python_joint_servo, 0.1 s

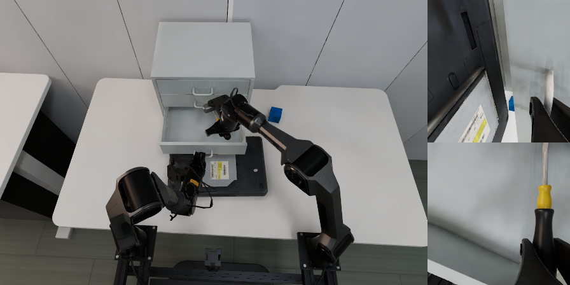R joints 40 125 -108 -5 66 16, 376 17 165, 19 10 -98, 47 -88 0, 25. L joints -68 108 -23 -54 -62 -80, 286 97 133, 92 -18 -36, 35 -8 93, 7. Camera -100 39 980, 46 2 -89, 4 -100 0
right.servo_j([0.698, 2.182, -1.893, -0.088, 1.151, 0.271])
right.gripper.move(0.025)
left.servo_j([-1.188, 1.888, -0.397, -0.946, -1.077, -1.396])
left.gripper.move(0.007)

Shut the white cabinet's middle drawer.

right.servo_j([0.691, 2.209, -1.841, -0.114, 1.044, 0.333])
right.gripper.move(0.000)
left.gripper.move(0.000)
